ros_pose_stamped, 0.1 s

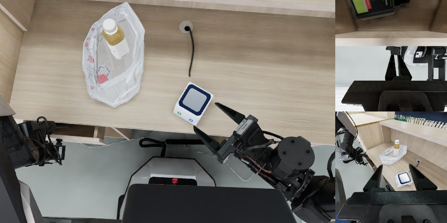R 269 -64 302, 65 73 -23, 75 -67 0, 68. L 216 423 -54, 15 -1 -99, -4 -100 0, 6. Camera 156 26 837, 23 1 -97, 2 -100 0
right_pose: {position: {x: 0.2692, y: -0.0638, z: 0.3020}, orientation: {x: -0.715, y: -0.321, z: -0.566, w: 0.254}}
right_gripper: {position: 0.0680}
left_pose: {position: {x: 0.2156, y: 0.4227, z: -0.0544}, orientation: {x: 0.997, y: -0.020, z: 0.074, w: 0.003}}
left_gripper: {position: 0.0055}

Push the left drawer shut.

right_pose: {position: {x: 0.2693, y: -0.0639, z: 0.3020}, orientation: {x: -0.715, y: -0.321, z: -0.566, w: 0.254}}
right_gripper: {position: 0.0678}
left_pose: {position: {x: 0.2638, y: 0.4229, z: -0.0518}, orientation: {x: 0.992, y: -0.026, z: 0.125, w: 0.000}}
left_gripper: {position: 0.0052}
